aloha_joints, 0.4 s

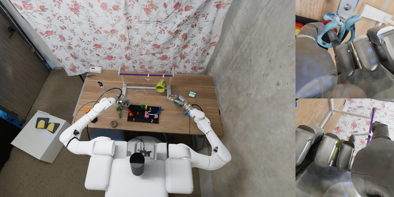R joints -80 -69 4 -110 66 -1 20, 496 -196 273, 2 100 -1, -79 2 61, 40, tips -65 -136 237, -61 -188 238, -29 -143 139, -8 -144 135, 11 -149 126. L joints 47 70 21 -124 38 -7 -40, 474 213 140, 3 25 -97, 93 -36 -6, 8, tips -59 157 217, -59 175 219, -33 154 124, -12 156 120, 8 162 113. Camera -193 -43 1420, 51 2 -86, 5 -100 0
[0.821, 1.226, 0.360, -2.159, 0.664, -0.120, -0.705, 0.09, -0.059, 0.157, 0.217, -0.059, 0.175, 0.219, -0.033, 0.154, 0.124, -0.012, 0.156, 0.120, 0.008, 0.162, 0.113, -1.393, -1.209, 0.062, -1.924, 1.159, -0.024, 0.346, 0.43, -0.065, -0.136, 0.237, -0.061, -0.188, 0.238, -0.029, -0.143, 0.139, -0.008, -0.144, 0.135, 0.011, -0.149, 0.126]

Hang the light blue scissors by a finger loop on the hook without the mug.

[0.662, 1.147, 0.430, -2.153, 0.659, -0.328, -0.826, 0.00, -0.059, 0.157, 0.217, -0.059, 0.175, 0.219, -0.033, 0.154, 0.124, -0.012, 0.156, 0.120, 0.008, 0.162, 0.113, -0.991, -1.070, -0.285, -1.753, 1.057, -0.109, 0.560, 0.34, -0.063, -0.139, 0.237, -0.060, -0.184, 0.238, -0.029, -0.143, 0.139, -0.008, -0.144, 0.134, 0.011, -0.149, 0.126]
